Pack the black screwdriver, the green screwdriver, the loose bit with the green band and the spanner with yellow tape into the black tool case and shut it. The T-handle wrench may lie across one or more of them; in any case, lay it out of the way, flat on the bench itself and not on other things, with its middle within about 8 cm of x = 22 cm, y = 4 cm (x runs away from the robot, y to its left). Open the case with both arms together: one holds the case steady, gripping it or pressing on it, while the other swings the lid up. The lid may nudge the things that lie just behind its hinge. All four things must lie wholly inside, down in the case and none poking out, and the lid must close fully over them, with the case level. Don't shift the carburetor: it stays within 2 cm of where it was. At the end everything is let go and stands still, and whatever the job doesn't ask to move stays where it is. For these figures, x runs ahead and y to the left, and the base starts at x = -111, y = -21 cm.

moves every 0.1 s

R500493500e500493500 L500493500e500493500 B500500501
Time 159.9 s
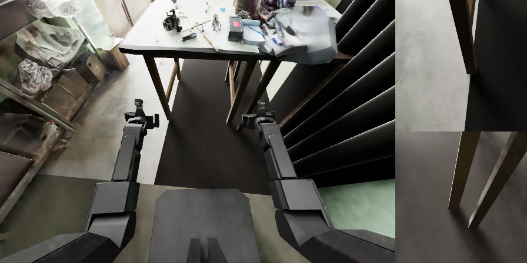C560 R572631352507555583599485502099e581605235 L434627351488552585599516504099e432605232

R500486500e500486500 L501488500e500486500
R500479500e500479500 L500481500e500479500
R500473500e500473500 L500475500e500474500
R499469500e500469500 L500470500e501469500
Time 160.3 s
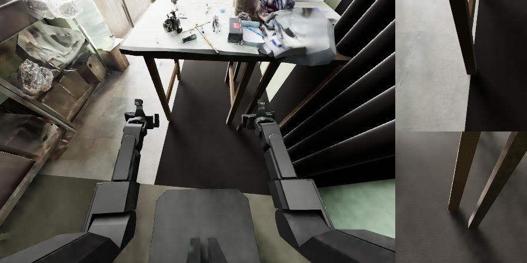C561 R574631345508555583599485500099e582606228 L435627345489552585599516503099e433605227

R499465500e500465500 L501466500e501465500
R500461501e499461500 L501462500e501461500
R499459501e498458500 L502458501e501458500
R499459501e498454500 L502457501e502454500
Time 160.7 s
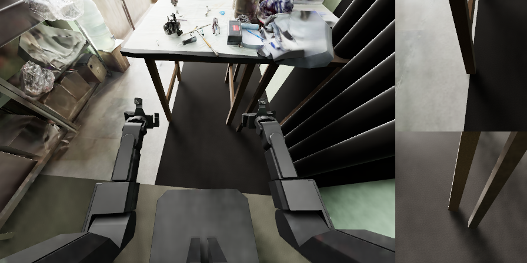C560 R570632352507556583599486501099e579609235 L432629351489553584599515504099e429609233

R500458501e498450499 L501458501e502450500
R500458501e498446499 L499457502e502446499
R501458501e498442499 L499457502e503442499
R501458502e496438499 L499456502e505439499
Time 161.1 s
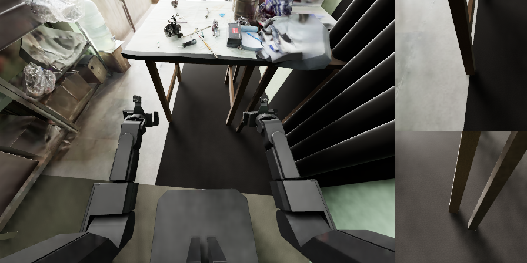C560 R571627349509556582599486499099e580607233 L434624350490553584599515503099e429607233

R501457502e495435499 L499455503e506435499
R501463503e494438499 L499461504e507438499
R501469503e493441499 L498468504e507442499
R501468503e492438499 L499467503e508438498
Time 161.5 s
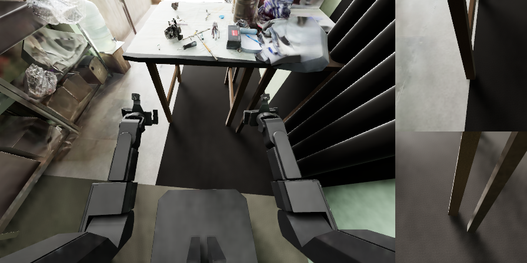C560 R572629350507555583599486500099e582612234 L434626350489552585599515504099e430611233

R501472502e492441499 L499471501e508441498
R501467502e492437499 L499467502e508437498
R501471502e492440499 L499470502e508440498
R501467503e492436499 L499466502e508436498
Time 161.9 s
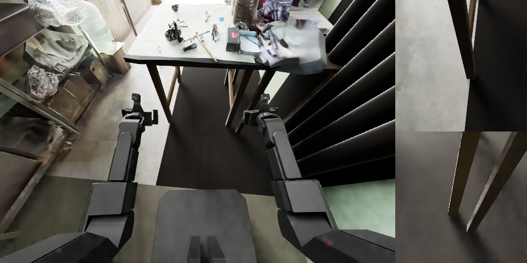C560 R574625351507556583599486501099e585608235 L437622350489553584599515504099e433607233

R501470502e492439499 L498469502e508439498
R501473503e492442499 L498471502e508442498
R501469502e492438499 L498468502e508438498
R501471502e492441499 L498471501e508441498
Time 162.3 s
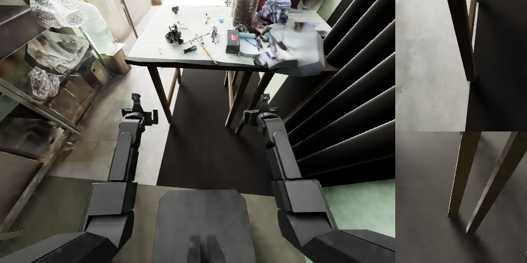C560 R572623349508555583599486500099e581606232 L434620349490552585599515503099e429605232

R501467502e492437499 L498467502e508437498
R501471502e492440499 L498470502e508440498
R501466503e492436499 L499466502e508436498
R501470502e492439499 L498469502e508439498
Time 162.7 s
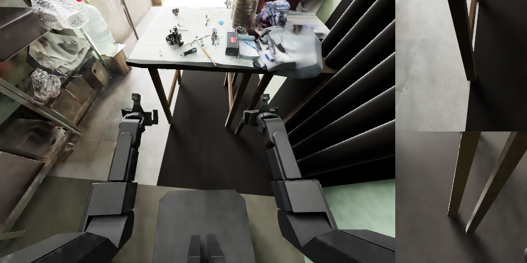C560 R574626351507556583599486501099e585608235 L437623350489553584599515504099e432608233

R501472503e492442499 L499472502e508442498
R501469503e492438499 L498468502e509438498
R501471502e492441499 L498472501e508441498
R501467502e492437499 L498468502e508437498
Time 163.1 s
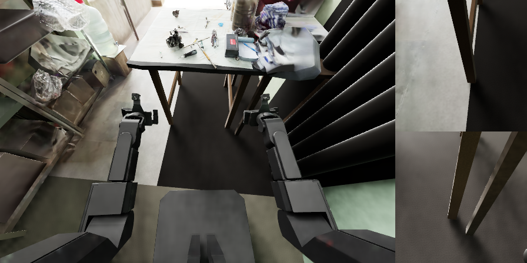C560 R570624351506556583599486502099e582607235 L433621349488552584599515505099e430606231

R501471502e492440499 L498471502e508440498
R501467503e492436499 L498467502e509436498
R501470502e492439499 L498470502e509439498
R501473503e492442499 L498472502e509442498
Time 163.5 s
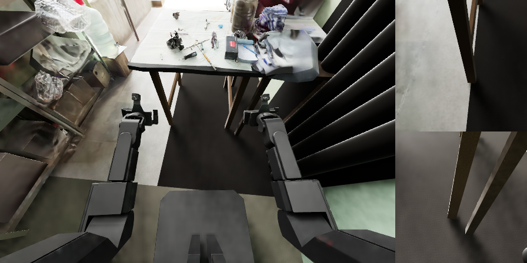C560 R572625349507556583599486501099e582607233 L434621348489553584599515504099e430606231

R501469503e492438499 L498468502e508438498
R501472502e492441499 L498472501e508441498
R501467502e492437499 L498467502e509437498
R501470502e492440499 L498471502e509440498
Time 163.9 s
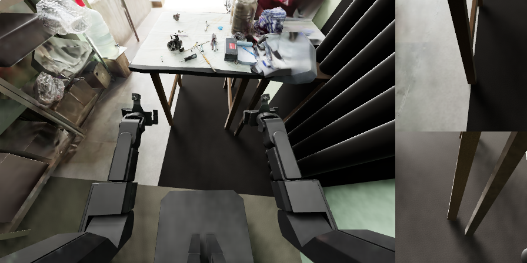C560 R572625349507556583599486501099e583608233 L435622348489553584599515504099e431607231

R501467503e492436499 L498466502e509436498
R501470502e492439499 L498470502e508439498
R501472503e492442499 L498472502e509442498
R501468503e492438499 L498468502e509438498
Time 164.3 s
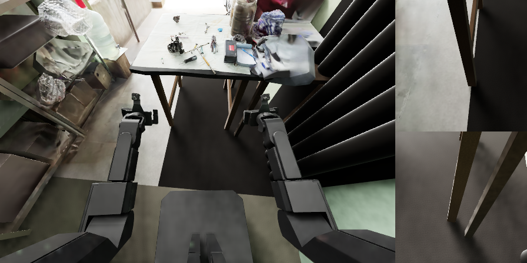C560 R572624350507555583599486501099e583606234 L435620349489552585599515504099e431606232

R501472502e492441499 L498472501e508441498
R501468502e492437499 L498468502e509437498
R501471502e492440499 L498471502e509440498
R501467502e492436499 L498466502e509436498
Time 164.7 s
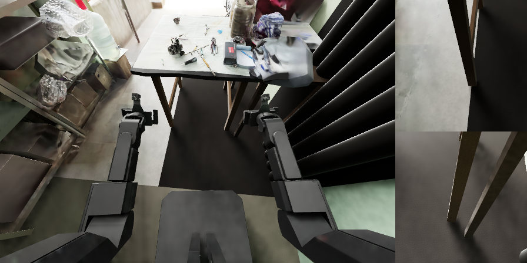C560 R571619350506556583599486502099e582601234 L433615347488553584599515505099e430601230

R501470502e492439499 L498470502e509439498
R501473503e492442499 L498472502e509442498
R501469503e492438499 L498468502e509438498
R501472502e492441499 L498472501e508441498
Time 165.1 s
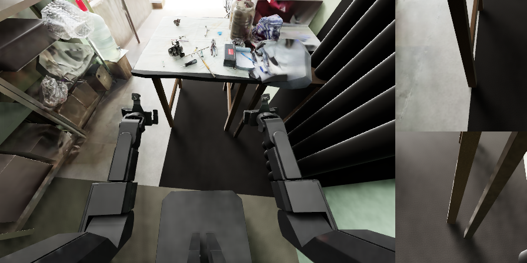C561 R573625349507555583599486500099e583607233 L436621348489552585599515504099e431607231

R501467502e492437499 L498468502e509437498
R501471502e492440499 L498471501e508440498
R501473503e492442499 L498472502e508442498
R501476502e492445499 L498476502e509445498
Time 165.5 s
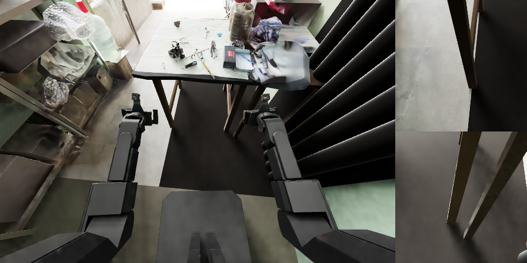C560 R570624349507555583599486501099e581606233 L432620348489552585599515504099e428606231

R501479502e492448499 L498479501e508448498
R501482501e492451499 L499482501e508451498
R501483501e492454499 L499484500e508454498
R501482501e493456499 L499484500e508457498
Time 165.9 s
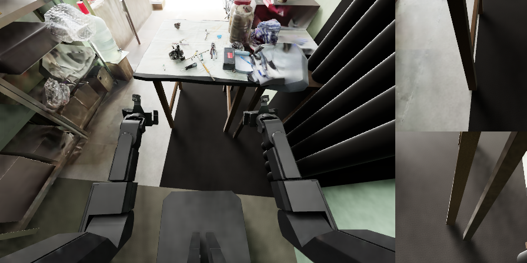C561 R572627350507555583599486501099e582608233 L434623349489551585599515504099e430607231

R501482501e493459499 L500483500e507460498
R501482501e494462499 L500484500e507462498
R501482500e495465499 L500484499e506465498
R500482500e495468499 L500484499e506468498
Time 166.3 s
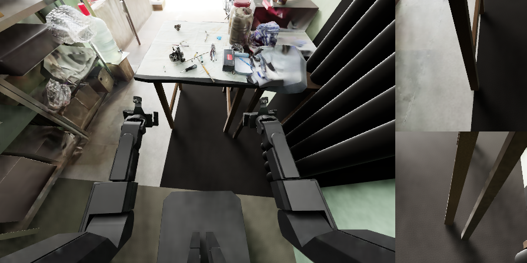C560 R573626352508555583599485501099e582603235 L433621351489551585599516504099e430603233

R499482500e495471499 L501483499e506471499
R498483500e495474499 L502484499e505474499
R497484500e496476499 L502484499e503476499
R499484500e498479499 L501485499e502479499
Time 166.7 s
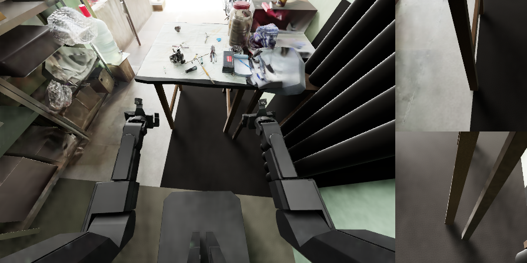C560 R574630354508555583599485500099e582605237 L435626354489552585599516503099e432605236

R500484500e499481499 L500485499e501482499
R500485500e500484499 L501487499e501485499
R500489500e500487499 L500490499e501487499
R500492500 L500493499e501490499
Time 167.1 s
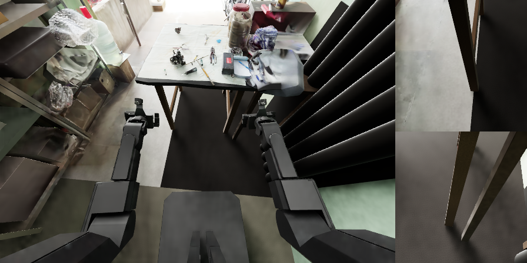C560 R577628353507555583599485501099e587604236 L439624351488552585599516505099e437603233

R500495499 L500496499
R500497500
R500498500
R500498500
R500498500
R500498500
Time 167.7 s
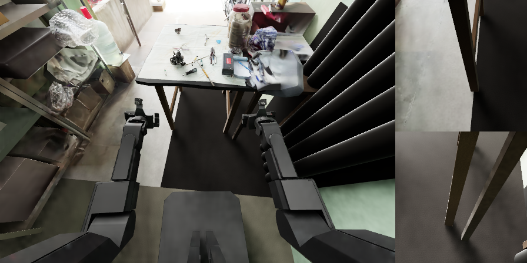C561 R574633349507555583599485501099e583608232 L435628348488552585599516504099e433607229

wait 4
R492495496496497501500 L504499497498504500500
R483492493493495502500 L507498494496509501500
R474482492492492503500 L508496491495513502500
R468479491489489504500 L506491490495516504500
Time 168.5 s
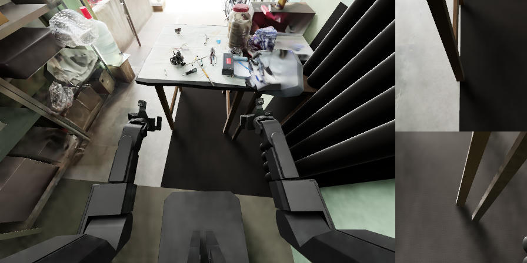C561 R569633346502565576599488508099e583608233 L439631345498557582599513493099e431607228

R466474492490488503500 L505489490495517505500
R467471495492490502500 L506490490495516504500
R473474498496492501500 L504492493497511503500
R472477497495492501500 L504492494497511504500
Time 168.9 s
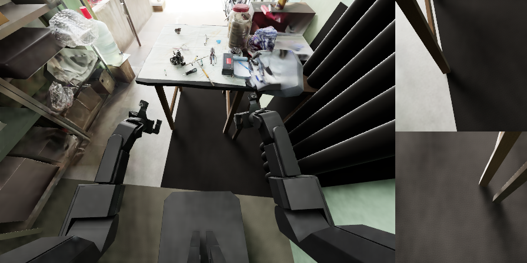C561 R557626340490578562597494523099e582607237 L443630341514564575594514470099e422603228

R466479493491491502500 L508493492495515503500
R468477497495492503500 L503491496497512504500
R468476497495492502500 L501489498498512504500
R467479492490491501500 L507487497497515503500
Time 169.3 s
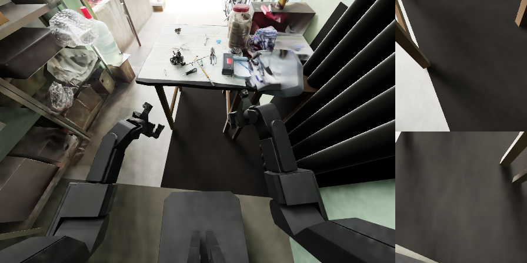C561 R547622335483586548594500533099e580607242 L448630336527571565586512451099e416600229

R470480497494492501500 L502489500498511504500
R470478498495491501500e499493524 L502489499497512504500
R470481491490490500500e535476540 L507491494494517503500
R474480495492490498500 L505491495495518506500
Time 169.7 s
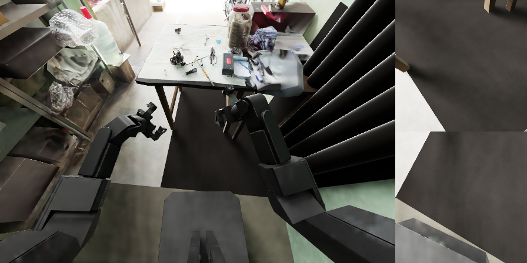C561 R531616331473591532589511544099e581603252 L454628332539575553573510433099e410597233

R493483498496490492500 L503493495496517508500
R498491499498495496500e535468532 L507495491496517508500
R497496498500496497500e521479518 L507496491496517509500
R502498499 L507494492497518509500
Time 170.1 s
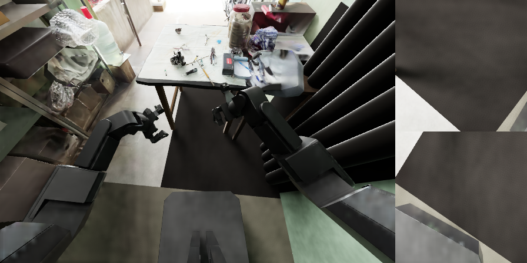C561 R529613331475593527587509548099e595592265 L459627327543582537553511416099e406592240

R503497501 L506493493497518509500
R502496501e514484511 L505494492497517509500
R502496501e518480513 L505496492497517509500
R507496502502499497500 L505496492497517509500
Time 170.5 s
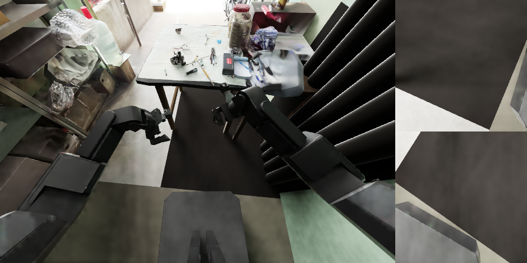C561 R529613331476593527587508549099e599588268 L465626321542588521528510404099e404588248

R502498501 L505496493497517509500
R498500498e511485510 L505495492497517509500
Re514481513 L505496491497517509500
R503499500 L505496492498517509500
